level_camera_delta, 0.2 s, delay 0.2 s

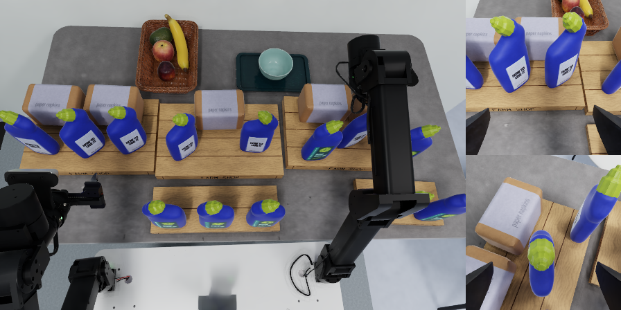R 400 645 403, 61 76 22, 34 1 -94, 87. L -300 639 194, -2 62 78, 100 1 2, 87. Camera 932, 5 93 37, 100 -6 0

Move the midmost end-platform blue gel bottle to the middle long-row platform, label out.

R492512500496499506501 L500500500500500500501
